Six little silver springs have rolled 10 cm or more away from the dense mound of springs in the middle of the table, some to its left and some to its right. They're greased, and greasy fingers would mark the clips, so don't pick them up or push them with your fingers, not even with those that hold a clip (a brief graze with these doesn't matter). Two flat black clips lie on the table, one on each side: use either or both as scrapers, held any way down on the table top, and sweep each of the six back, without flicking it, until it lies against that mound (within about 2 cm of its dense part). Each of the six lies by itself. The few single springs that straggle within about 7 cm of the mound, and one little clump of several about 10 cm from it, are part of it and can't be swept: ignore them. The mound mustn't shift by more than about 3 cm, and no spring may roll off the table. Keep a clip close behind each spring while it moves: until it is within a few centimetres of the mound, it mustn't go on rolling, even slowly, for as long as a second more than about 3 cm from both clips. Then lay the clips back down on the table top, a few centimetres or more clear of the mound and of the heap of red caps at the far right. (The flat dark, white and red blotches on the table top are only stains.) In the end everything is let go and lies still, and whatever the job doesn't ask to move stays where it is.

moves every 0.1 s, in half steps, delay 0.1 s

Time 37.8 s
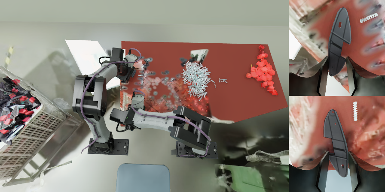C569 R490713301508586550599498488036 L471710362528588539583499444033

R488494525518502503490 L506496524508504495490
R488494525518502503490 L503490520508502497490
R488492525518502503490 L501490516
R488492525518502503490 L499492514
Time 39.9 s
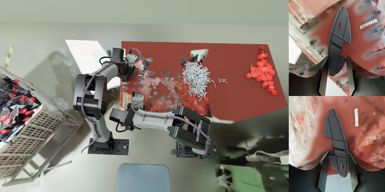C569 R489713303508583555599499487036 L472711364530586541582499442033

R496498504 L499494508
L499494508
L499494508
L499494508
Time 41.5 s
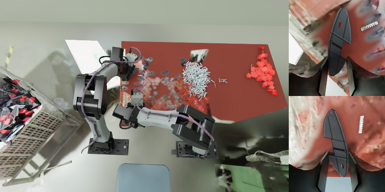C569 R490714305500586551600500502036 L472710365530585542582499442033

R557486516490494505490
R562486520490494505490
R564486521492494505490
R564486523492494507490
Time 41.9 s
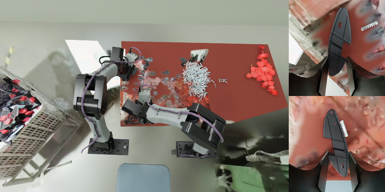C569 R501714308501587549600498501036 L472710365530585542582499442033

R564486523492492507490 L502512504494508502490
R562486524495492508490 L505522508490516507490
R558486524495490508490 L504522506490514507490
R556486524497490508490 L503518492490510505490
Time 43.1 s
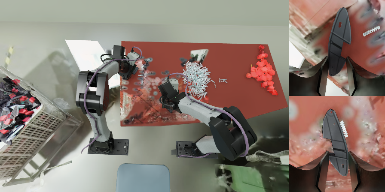C569 R537714322504589544600497498036 L474712368532586540578500437033

R552484530505492510490 L558490446496500502490
R552484530505494512490 L562490443
R552486530505494510490 L566490441498492504490
R552486530505492510490 L568490441498486504490
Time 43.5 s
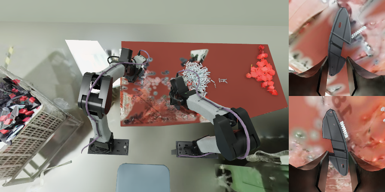C569 R548714326505590543600497495036 L484712362534587537575499434033

R544486529507492510490 L568488443500470504490
R536488527507492510490 L568488445500458502490
R520488523507490510490 L551488456500456502490
R514490523507490512490 L540490469500454502490
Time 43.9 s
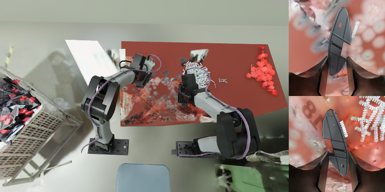C569 R558714329507590543600496492036 L497712354531588537580498440033

R514490523507490512490 L530494476502454504490
R512490523507492512490 L532496476502452506490
R506488522507492510490 L540498473500454506490
R495480520507492510490 L542498477500454504490
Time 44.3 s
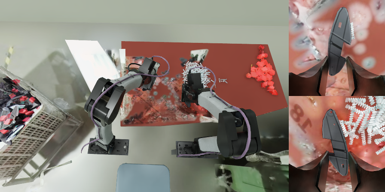C569 R563714329507590542600496492036 L505712350524588541589497454033

R489472521507492510490 L539500485500452506490
R491444511507494510490 L531504490501456508490
R490416501507496510490 L525510488499458508490
R491396491507498512490 L517510485499462510490
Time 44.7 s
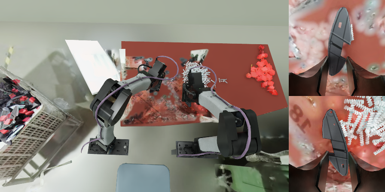C569 R563712330506590542600496494036 L514711347518588545595496469033

R519404483507506510490 L525508490499464510490
R546428475503512510490 L536504493499466510490
R570452465499518510490 L544504495501466510490
R548464472499510508490 L526506492499472510490
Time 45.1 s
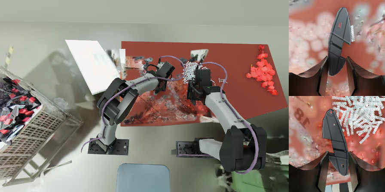C569 R569701328509589545599497486036 L521712347513588546598495482033

R545468479503506510490 L517508491499478512490
R549470484507506510490 L518510495499484514490
R567472483509512509490 L526508498501488514490
R549474488509506507490 L522508492501492512490
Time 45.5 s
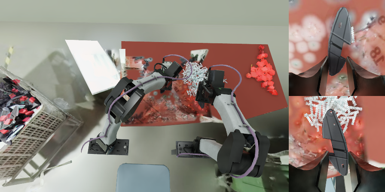C569 R580700324513590541597497475036 L529712348510588546599495489033

R545480489509504507490 L519508491501492512490
R551486488509504507490 L522508494501492514490
R565490487509510507490 L532508500501492514490
R548490495509506507490 L522510494501492514490
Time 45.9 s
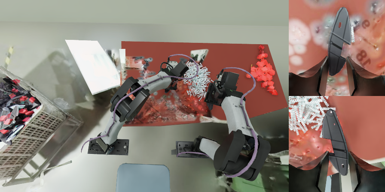C569 R592699321518590540594497466036 L536712349510588546599495490033

R546496501510504505490 L517510491499492514490
R554502504511504507490 L518510493499492514490
R573504505512510505490 L528510498501492514490
R559498512514506503490 L520510493501494514490
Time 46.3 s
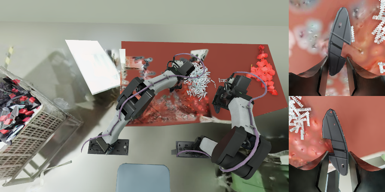C569 R602701316520591536590497457036 L543712350510588546599494490033

R560496522518504501490 L513512489501494514490
R568496525520506501490 L509512489499494516490
R584502524520510499490 L514512495501492514490
R570494527520506497490 L508512493501494514490
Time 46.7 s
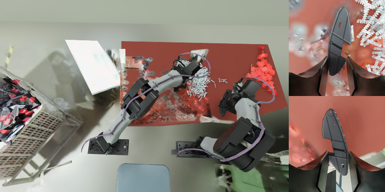C569 R611706312522592532586498448036 L549712351510588546599494490033

R569496533522500494490 L503514488501494516490
R573504535522494496490 L503512488501494516490
R573508533522494496490 L505512492501494514490
R555514534520492497490 L501512490501494514490
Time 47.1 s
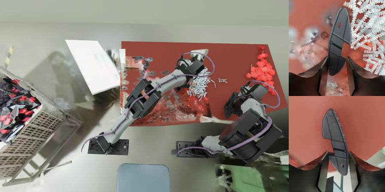C569 R620711311523592531582498443036 L553712351509588546599494490033

R537514539522490494490 L499510488501494514490
R525504538520490495490 L495504486501494514490
R516500529518492497490 L495496486503496512490
R508500522514492499490 L479472489503496512490
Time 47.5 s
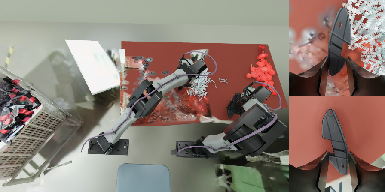C569 R625714313525590535583498444036 L554711352508589546600495491033

R503500518512494501490 L462450495503496512490
R501502514510494503490 L452426501503496512490
R499502512510494503490 L437414515507496510490
R499502512510494503490 L420404534509496507490
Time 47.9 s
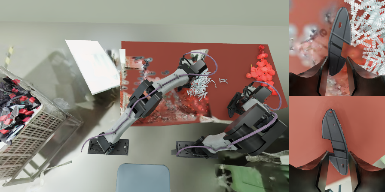C569 R626714314526590536583498444036 L552710350506590544600498491033

R499502512510494503490 L411404545510496503490
R499502512510494503490 L405438545508498505490
R499502512510494503490 L408476537505500508490
R499502512508494503490 L424502534504502506490
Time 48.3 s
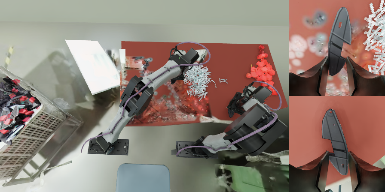C569 R626714314526589536583498444036 L540700359504588547600499494033

R499502512508494503490 L453498521506504504490
R499500512508494503490 L477498514508504499490
R499502512508494503490 L495494508512504497490
R499502512508494503490 L498498504510504497490
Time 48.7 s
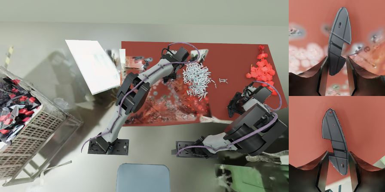C569 R626714314526589536583498445036 L532707362501589545600502494033

R499502512508496503490 L496498504510502497490
R499500512508496503490 L498492506510500497490
R499500512508496503490 L496486506510498497490
R499502512508496503490 L494486504508498499490
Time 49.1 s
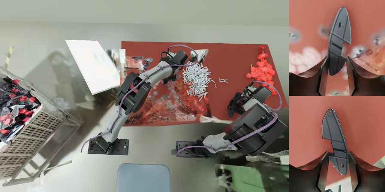C569 R626714314526589536583498445036 L532711362503589546600501492033

R499502512508496503490 L492490503508498499490
R499500512508496503490 L492494501506498502490
R499500512508496503490 L490498499
R499502512508496503490 L492496501
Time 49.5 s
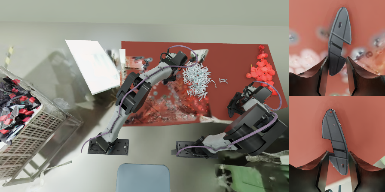C569 R626714314526589536583498445036 L533712363504588547600500492033

R499500512508496503490 L490496499
R499500512508496503490 L490494499
R499502512508496503490 L488494497
R499502512508496503490 L488494497
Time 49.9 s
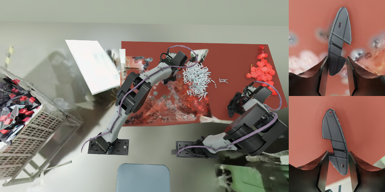C569 R626714314526589536583498445036 L533712363505588547600499492033

R499502512508496503490 L488494497
R499500512508496503490 L488494497
R499500512508496503490 L488494497
R499500512508496501490 L488494497
R499502510508496501490 L488494497
R499502510508496501490 L488494497
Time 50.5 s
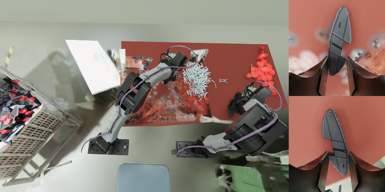C569 R626714314526589537583499445036 L533712363505587548600498492033

R499500512508496501490 L490496497
R499502510506496502490 L492496499
R499500510506496502490 L496496498
R499500510506496502490 L496496498
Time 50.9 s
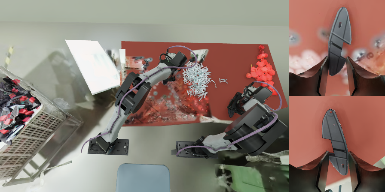C569 R626714314526589537583499445036 L532712363504587549600500493033

R499500510506496502490 L496496498
R499500510506496502490 L498496496
R499500510506496502490 L498496496
R499500510506496502490 L498496496
R499500510506496502490 L498496496
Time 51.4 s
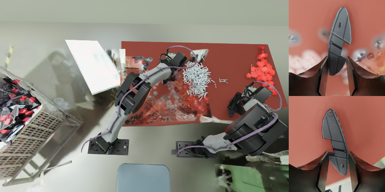C569 R626714314525589537584499445036 L532712363504587549600500493033

R499500510506498502490 L498496496
R499500510 L498496496
R498500506 L498496496
R496502502 L498496496
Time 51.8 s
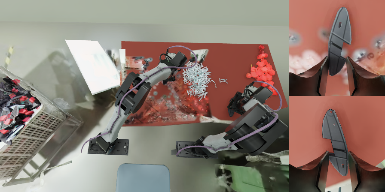C569 R627714315525588540584501446036 L532712363503587549600500493033

L498496496
L498496496
L500496498
L502496498
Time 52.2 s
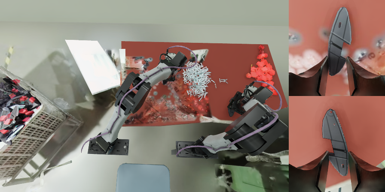C569 R627714315525588540584501446036 L531712363503587549600501493033

L502496498
L502496498
L502496498
L502496498
L502496498
R496502500500500502521 L502496498500500498524
R496502500500500502521 L502496500500500498524
R496502498500500502519 L502496500500502498522
R495502492 L504496502
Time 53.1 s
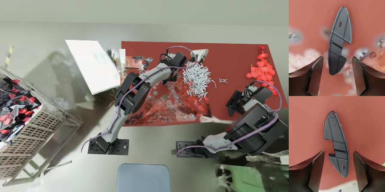C569 R627714317524587542585502447055 L531712363502587549600501493056

R495502490 L504496502
R495502490 L504496502
R495502490 L506496502
R493460488 L504454500
R493418488 L502412498
R487382481496502500510 L500376494502500496510
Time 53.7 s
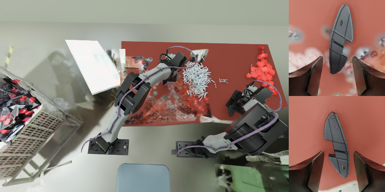C569 R626713316523588541585502447055 L530711361501588547600503493056

R487350481500502496510 L502350494506500494510
R480360475500502496511 L493368486506500494510
R469390464496502500505 L486400475
R467434460494502504500 L486446477
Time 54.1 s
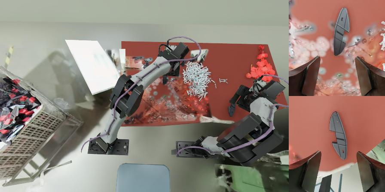C569 R626696316525587543585502447068 L529691360503587550600500493068

R469458464494502504500 L491476483
R482464475 L497492492
R489466485 L502498496
R495466490 L504498500
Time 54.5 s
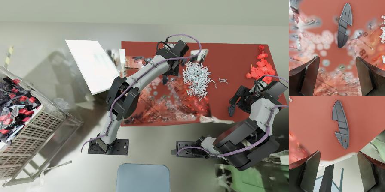C569 R622693312522589540585503447069 L527687358502587549600501493069

R497464492 L504498500
R497464492502500494500 L504498502
R497464492502500494500 L506498502
R500464494502500494500 L506496502
R500464494502500494500 L506496502
R500464494502500494500 L506496502
R500464494502500494500 L506496502
R500464494502500494500 L506496502
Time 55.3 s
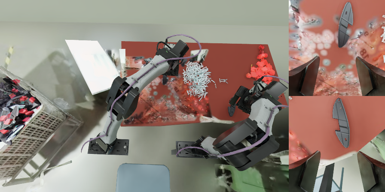C569 R621694311521589539585503447069 L526687357502587548600502493069

R502466496502500494500 L506496502
R504474498502500494500 L506496502
R504488498 L506496502
R502498496 L506496502
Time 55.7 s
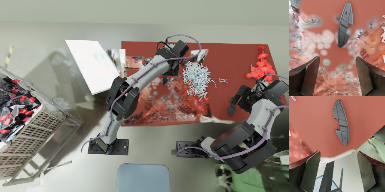C569 R621689311523588541585503447069 L526687357502587548600502493069

R502498498 L504496502
R504498498 L504496504
R504498498 L504496504
R504498498 L504496502
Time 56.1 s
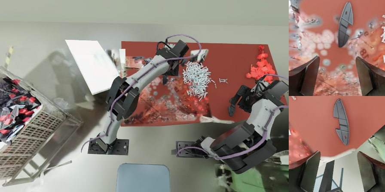C569 R621689311523588541585503447069 L526687357502587548600502493069

R504498498 L504496502
R504498498 L504496502
R504498498 L504496504
R504498498 L504496502
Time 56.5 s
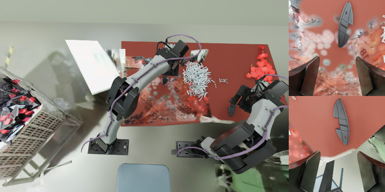C569 R621689311523588541585503447069 L526687357502587548600502493069

R504498498 L504496502
R504498500 L504496504
R504498500 L504496504
L504496504
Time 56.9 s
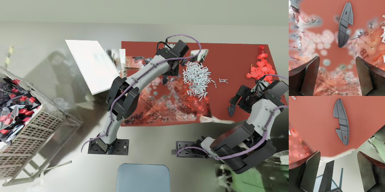C569 R621689311523588541585502447069 L526687357502587548600502493069

L504496502
L504496502
L504496502
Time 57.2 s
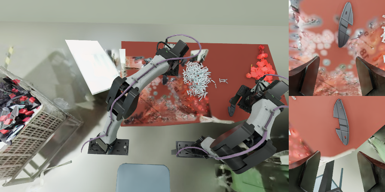C569 R621689311523588541585502447069 L526687357502587548600502493069

L504496502
L504498502
L504496504
L504498502
done
